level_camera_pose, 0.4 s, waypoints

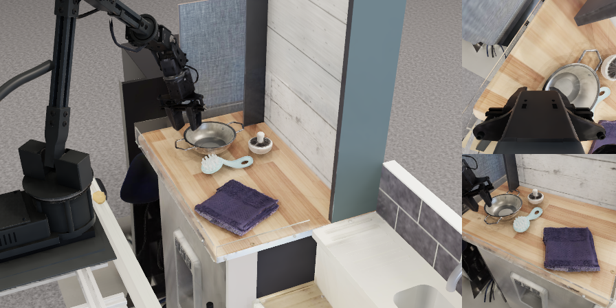R -84 676 1167, 23 97 -10, 85 -25 -46, 32. Camera 716, 0 54 84, 100 0 0
R479669542523597490585475454032

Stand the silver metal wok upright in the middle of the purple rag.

R479670541523597490584475452000
